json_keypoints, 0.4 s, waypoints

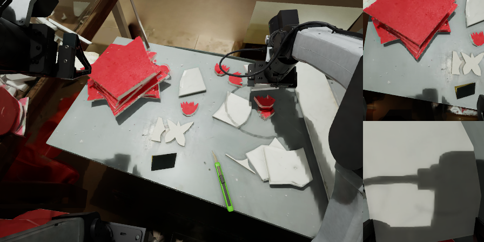R 496 -168 51, 32 -2 -95, 2 -100 3, 86. L 273 274 317, 46 0 -89, 1 -100 0, 98. Camera 54 0 566, 47 13 -87, 15 -99 -7
{"right": {"points": [457.0, -164.7, 164.5, 494.7, -114.4, 49.3, 496.5, -220.6, 52.6]}, "left": {"points": [217.8, 273.7, 423.3, 273.9, 215.0, 317.0, 272.2, 333.2, 316.6]}}

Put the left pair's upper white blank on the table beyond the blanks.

{"right": {"points": [460.9, -166.2, 154.5, 501.8, -114.4, 42.0, 505.7, -216.5, 42.8]}, "left": {"points": [217.8, 273.7, 423.4, 273.8, 215.0, 317.1, 272.2, 333.2, 316.7]}}
